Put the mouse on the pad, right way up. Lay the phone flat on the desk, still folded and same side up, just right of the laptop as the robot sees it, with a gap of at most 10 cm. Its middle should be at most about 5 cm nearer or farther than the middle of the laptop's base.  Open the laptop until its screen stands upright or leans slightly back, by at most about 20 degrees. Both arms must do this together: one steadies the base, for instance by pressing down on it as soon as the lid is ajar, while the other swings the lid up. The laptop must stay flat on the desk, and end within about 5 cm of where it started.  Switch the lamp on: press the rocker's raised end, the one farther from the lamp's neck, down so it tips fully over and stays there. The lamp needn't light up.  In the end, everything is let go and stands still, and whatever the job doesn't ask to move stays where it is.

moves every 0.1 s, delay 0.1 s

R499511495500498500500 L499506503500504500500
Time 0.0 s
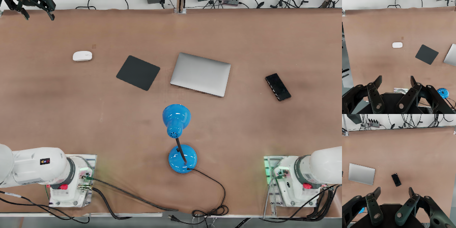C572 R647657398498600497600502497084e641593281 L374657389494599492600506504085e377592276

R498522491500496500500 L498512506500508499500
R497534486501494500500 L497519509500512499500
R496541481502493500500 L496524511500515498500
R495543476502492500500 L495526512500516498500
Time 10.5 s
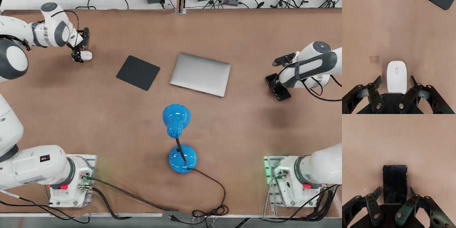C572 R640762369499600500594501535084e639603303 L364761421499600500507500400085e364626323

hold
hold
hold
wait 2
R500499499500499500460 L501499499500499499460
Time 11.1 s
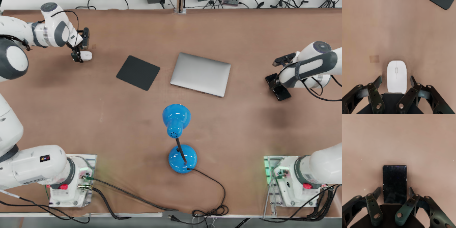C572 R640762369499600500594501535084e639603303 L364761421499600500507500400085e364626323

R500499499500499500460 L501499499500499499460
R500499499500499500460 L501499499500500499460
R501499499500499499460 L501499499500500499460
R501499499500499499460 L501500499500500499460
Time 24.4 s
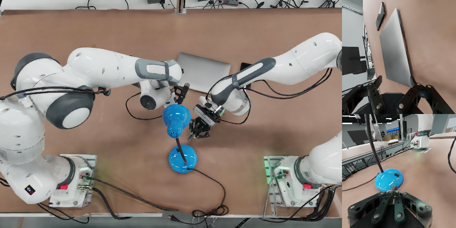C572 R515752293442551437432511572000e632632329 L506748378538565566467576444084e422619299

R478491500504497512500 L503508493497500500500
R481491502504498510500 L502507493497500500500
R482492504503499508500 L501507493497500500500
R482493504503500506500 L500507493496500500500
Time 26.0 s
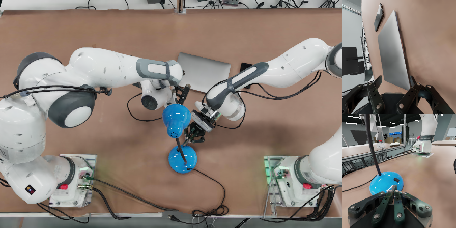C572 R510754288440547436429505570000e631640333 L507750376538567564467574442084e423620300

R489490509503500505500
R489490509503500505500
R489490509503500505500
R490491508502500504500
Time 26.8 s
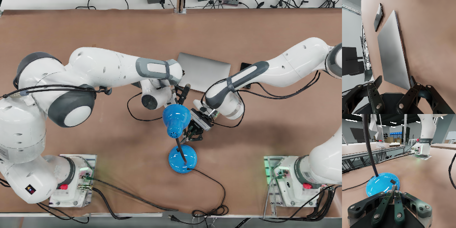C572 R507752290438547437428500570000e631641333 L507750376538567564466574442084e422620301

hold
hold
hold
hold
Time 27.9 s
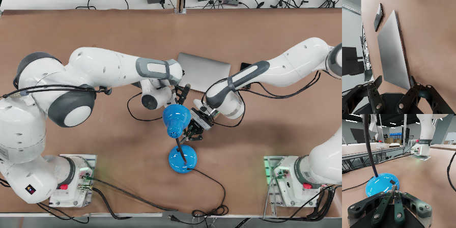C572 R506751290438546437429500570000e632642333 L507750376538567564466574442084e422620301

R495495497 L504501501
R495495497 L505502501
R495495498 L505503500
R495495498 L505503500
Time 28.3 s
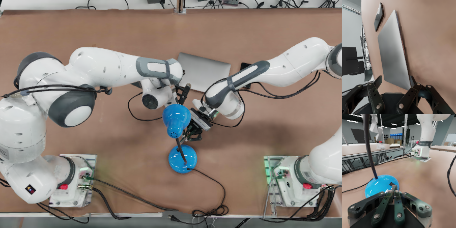C572 R505749289438546436428499569000e631641333 L508750377537567564466574442084e422620301

R494495497 L505503500
R494496498 L505503499
R493496498500501497500 L506503499500500499500
R493496498500502497500 L506503499
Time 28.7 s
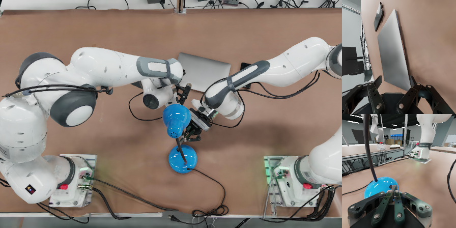C572 R504747288438545436428498569000e631641333 L508751377537567564466574442084e423621301

R493497498500502497500 L506503499
R493497497500501497500 L505504500
R492498496500501497500 L505504500
R492498496500501497500 L504504500
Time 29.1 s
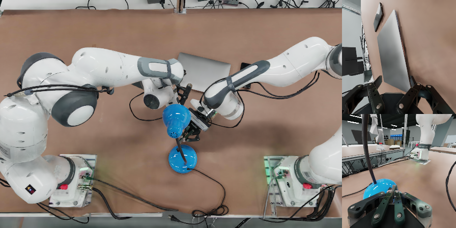C572 R502745288437545436428498569000e631641333 L509752377538567564466574442084e423622302

R492501495500501497500 L504504499
R492503494500501497500 L503503499
R494505495500502497500 L503503499
R495506496500502497500 L503503500
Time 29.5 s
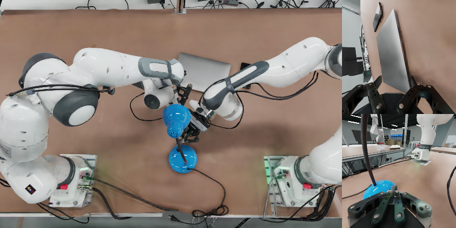C572 R501745286438545436428498569000e630641333 L509753377538567563466574442084e424622302

R496506497500502497500 L503503500
R497506497499502497500 L502503500
R497507498499502497500 L502503500
R498507498499502497500 L502503500
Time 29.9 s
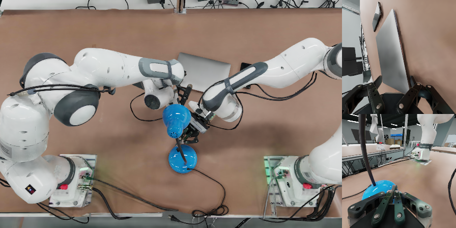C572 R501745286438545436428498569000e629641333 L509753377538568563466574441084e424623302

R498508498500502497500 L503502500
R498508498500501497500 L503502501
R499508498 L503502501
R499507498 L502503501
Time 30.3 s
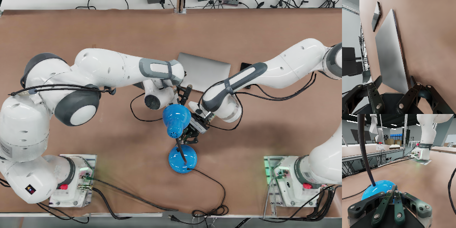C572 R500746285437545436428498570000e629642333 L509754377537568563466573441084e424623302

R499507498 L502503501
R499507499 L502504501
R499507499 L502505501
R499507499 L502505501
R499507499 L502506501
R500500500500500500500 L500500500500500500500
R500500500
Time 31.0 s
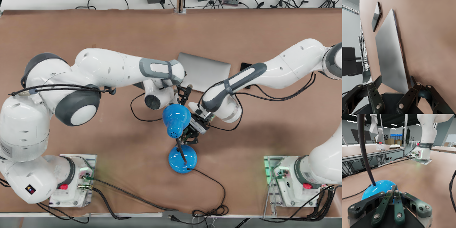C572 R501746285438545436428499569000e629642333 L510754377538568563466573441084e424623302

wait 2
R499501502500501499500
R498503502500502498500
R498504502
R498504501
R499504500
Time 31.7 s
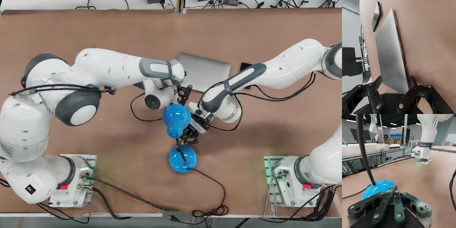C572 R501747285438546437428499570000e628642333 L510754377538568563466573441084e424623302

R499504499
R499504499
R499504499
R499504499
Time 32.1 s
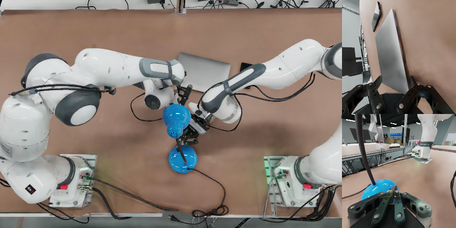C572 R501748285438546437428499570000e628642333 L510754377538568563466573441084e424623302

R499504499
R499504499
R499504499
R499504499
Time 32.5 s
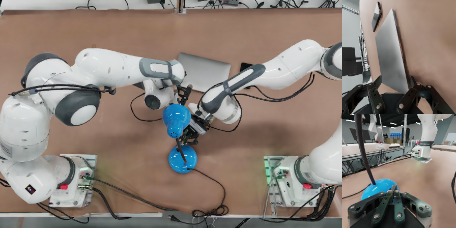C572 R501748285438546437429499570000e628643333 L510754377538568563466573441084e424623302

R499504499
R499504499
R499504499
R499504499
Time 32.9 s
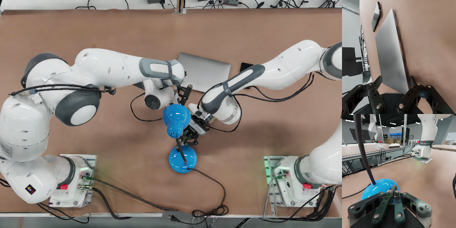C572 R501749284438546437429500570000e628643334 L510754377538568563466573441084e424623302

R500504499
R500504499
R500504499
R500505499
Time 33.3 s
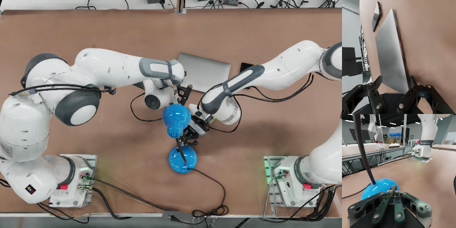C572 R501749284438546437429500570000e628644334 L510754377538568563466573441084e424623302

R500505499
R500505499
R500505499
R500505499
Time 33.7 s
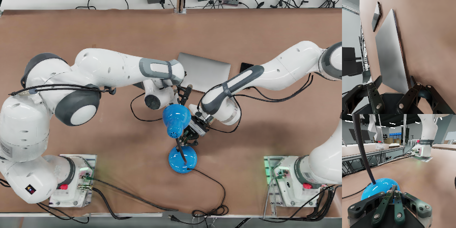C572 R501750284438546437429501571000e628645334 L510754377538568563466573441084e424623302

R500505498
R500506498
R500506498
R500506498
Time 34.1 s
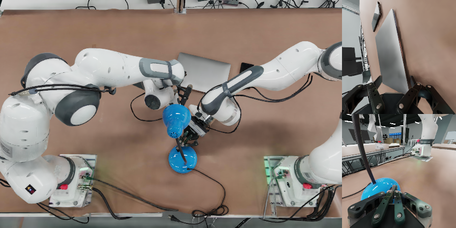C572 R501751284438546437429501571000e628645334 L510754377538568563466573441084e424623302

R500507498
R501507497
R501507497
R501508497
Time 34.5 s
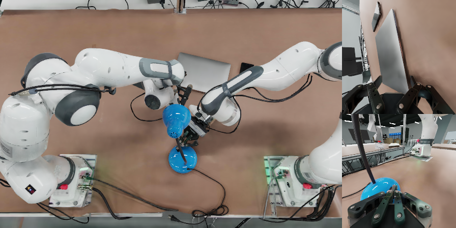C572 R501751284438546437429501571000e628646334 L510754377538568563466573441084e424623302

R501508496
R502509496
R500500500500500500500
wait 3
R499494503
R497488505
R503490509
R509492512
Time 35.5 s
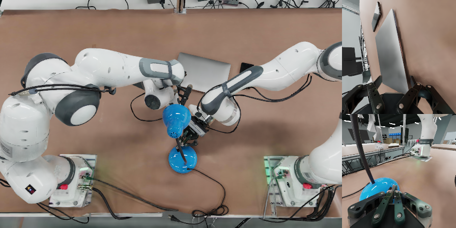C572 R500751284437546438430500571000e628646334 L510754377538568563466573441084e424623302

R512493510
R516497509
R518500507
R519503504
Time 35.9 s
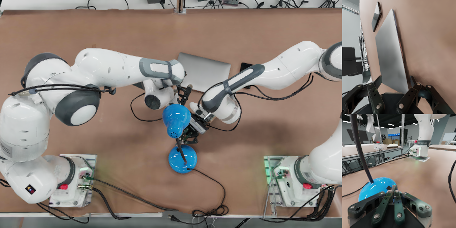C572 R501751287436545438431500572000e629646335 L510754377538568563466573441084e424623302

R519503502
R519503500501497500500
R517501499501497500500
R517502498501497500500
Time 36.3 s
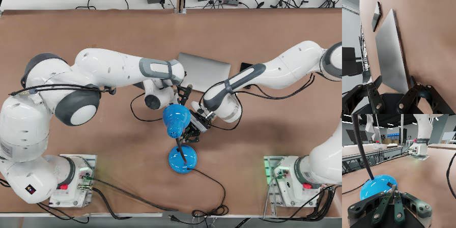C572 R503753289436546439432501573000e630646335 L510754377538568563466573441084e424623302

R517502497501497500500
R516501496501497500500
R515499496501497500500
R513497496501497501500
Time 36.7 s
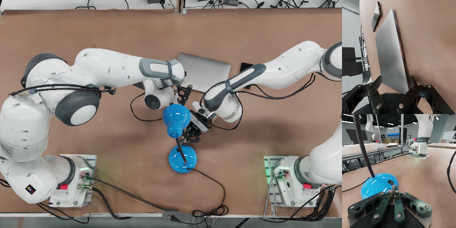C572 R504754289436546439432502573000e631647335 L510754377538568563466573441084e424623302

R512496496501497501500
R512496497501497501500
R512496496501497500500
R512496496501497500500
R512496496501497500500
R512496496501497500500
R512496496501497500500
R511496497501497500500
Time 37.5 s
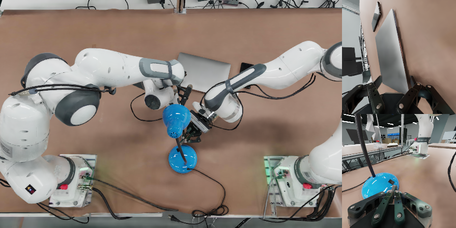C572 R505754289436546438431501573000e631646335 L510754377538568563466573441084e424623302

R509497499
R506497500
R503498500
R502498500
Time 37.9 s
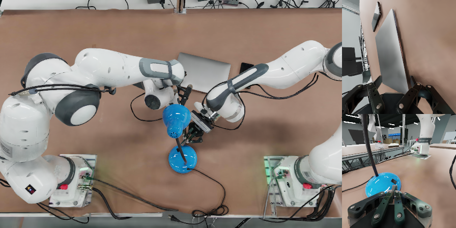C572 R507754288437546438430501572000e633646335 L510754377538568563466573441084e424623302

R501499500
hold
hold
hold
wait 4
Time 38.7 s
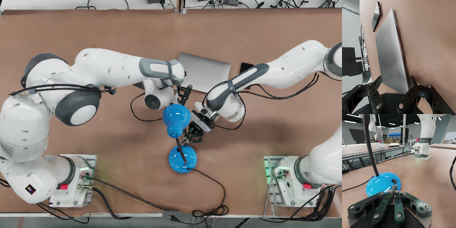C572 R507753288437546437430501571000e633645335 L510754377538568563466573441084e424623302

hold
hold
hold
hold
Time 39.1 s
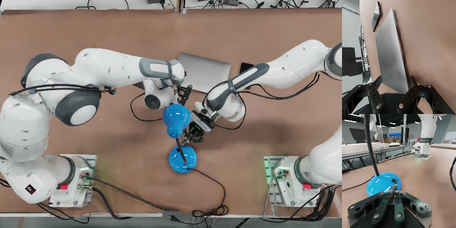C572 R508753288437547437429500571000e633644334 L510754377538568563466573441084e424623302

hold
R507497507500501499500 L501498500
R514494515500502499500 L502496499502499499500
R524493526501505498500 L502496499
R533493534501508497500 L502496499
R538493538501510497500 L501496499
R530493526500508498500 L501496500
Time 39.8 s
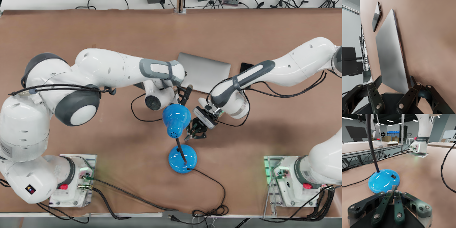C572 R513753295436549441432500574000e637641333 L510754377537567564466574442084e424623302

R529493525500509498500 L501496501
R528494525500509498500 L501496503
R530495530501511497500 L502496505
R522495524501509498500 L502496505
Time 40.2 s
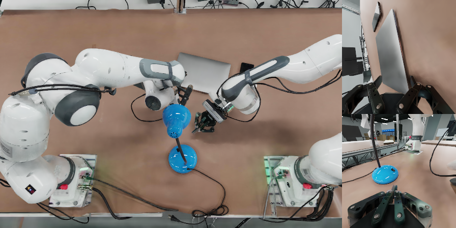C572 R522752303433551446438501579000e647637331 L510754377537567564466574442084e424623302

R524495527501510498500 L502496505
R525495529501511498500 L502496505
R529496534501513497500 L502496505
R522496526501511498500 L502496504
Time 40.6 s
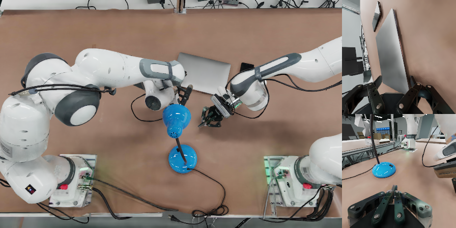C572 R530752311430553452444501583000e655634329 L510754377537567564466574442084e424623302

R524495527501511498500 L502497503
R525496529501512499500 L502497502
R528496534501513499500 L502498502
R521496527501511499500 L502498502
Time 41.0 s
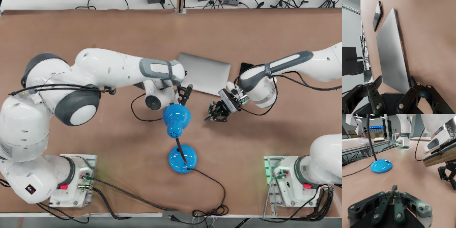C572 R538751319427554459452502588000e662632325 L510754378537567565467575442084e424623302

R523495529501511500500 L502498502
R525495530501512500500 L502498501
R529495534502513500500 L502498501
R522495527502510500500
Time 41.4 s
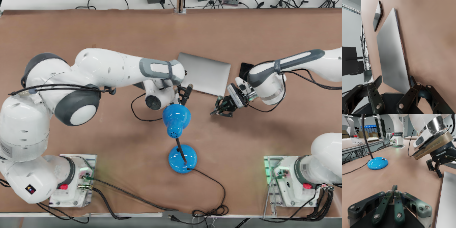C572 R546751327424555467461502592000e669631322 L510753378537567565467575442084e424623302

R523495528502510501500
R525495530502511501500
R528495535502512502500
R522495528502510502500
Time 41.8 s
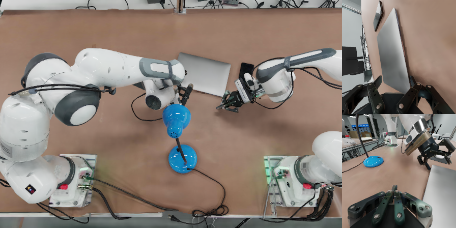C572 R554751335421556474470502595000e675630318 L510753378537566565467575442084e424623302

R523494529502510502500
R524494531502510503500
R527494535502511503500
R520494528502509503500
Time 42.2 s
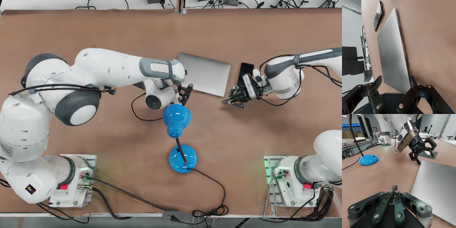C572 R562751343419556482479502598000e681630314 L510753378538566565467575442084e424623302

R522493532501510504500
R522493535501510505500
R523493538501511506500
R519494535501510506500
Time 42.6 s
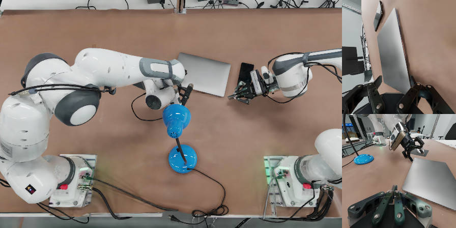C572 R570751350417555489488501599000e685630310 L510753378538566565467575442084e424623302

R516496534501509506500
R510498531501508506500
R506499529502508506500
R503499528502507506500
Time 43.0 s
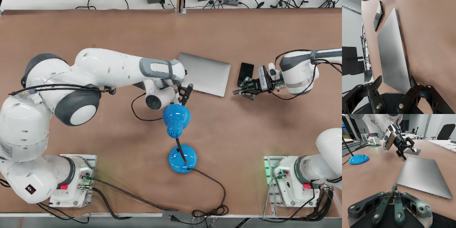C572 R576751356416555495495501600000e689630308 L510753378538566565467575442084e424623302

R501498525502507507500
R496500521501506507500
R491501518501505507500
R488502516501504507500
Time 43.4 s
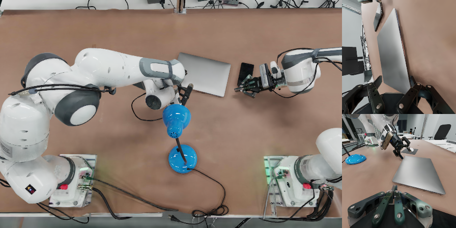C572 R578751360416555497498501600000e689630307 L510753378538566565467575442084e424623302

R485503515502504506500
R486504515502504506500
R488504515502504505500
R490504515502504504500
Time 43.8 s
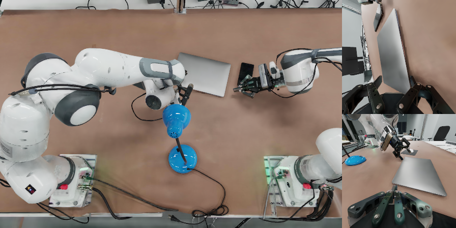C572 R576751360415553497498501600000e690632308 L511753378538566565467575442084e424623302

R492504515502504504500
R493504515502504504500
R493503515502504504500
R494503515502504504500
R494503515502504504500
R494503515502504504500
R494503515502504504500
R494503515501504504500
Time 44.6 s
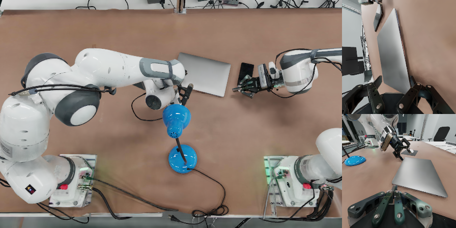C572 R576751360415552498498501600000e690633309 L511753378538566565467575442084e424623302

R493503513501503504500
R493503508501502503500
R494502505
R495501503
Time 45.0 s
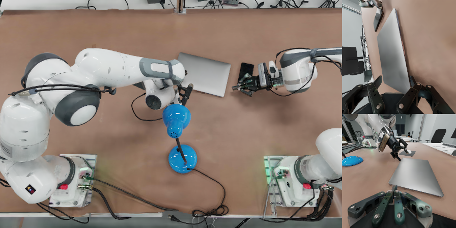C572 R575752363414551500500500600000e691635309 L511753378538566565467575442084e424623302

R495501503
R496501503
R496501503
R496501502
R496501502
R496501502
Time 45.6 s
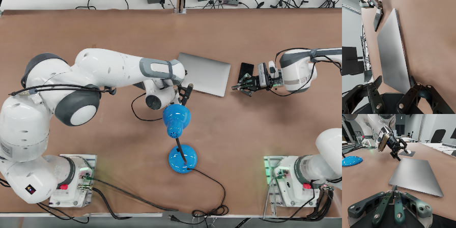C572 R575752363414551501500499600000e691636310 L511753378538566565467575442084e424623302

R496500502
R497500502
R497500501
R498500501
